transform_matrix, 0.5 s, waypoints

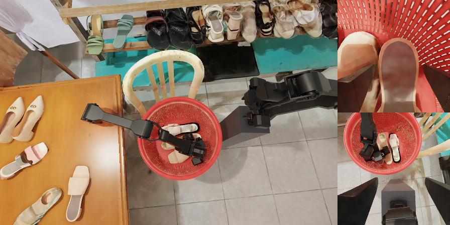R -3 -276 203, 1 41 -91, 100 -3 0, 71. L -130 -136 -270, 8 -39 -92, -93 -35 7, 75. Camera -229 16 921, 27 2 -96, 1 -100 -1
right matrix: 0.027 1.000 0.012 -0.003 0.909 -0.030 0.415 -0.276 0.415 0.000 -0.910 0.203; gripper: 0.071
left matrix: 0.347 -0.934 0.078 -0.130 -0.851 -0.349 -0.393 -0.136 0.394 0.070 -0.916 -0.270; gripper: 0.075

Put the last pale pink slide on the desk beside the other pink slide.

right matrix: 0.026 1.000 0.014 -0.002 0.915 -0.029 0.401 -0.275 0.402 0.003 -0.916 0.201
left matrix: 0.350 -0.934 0.072 -0.128 -0.852 -0.349 -0.389 -0.138 0.389 0.074 -0.918 -0.276; gripper: 0.034
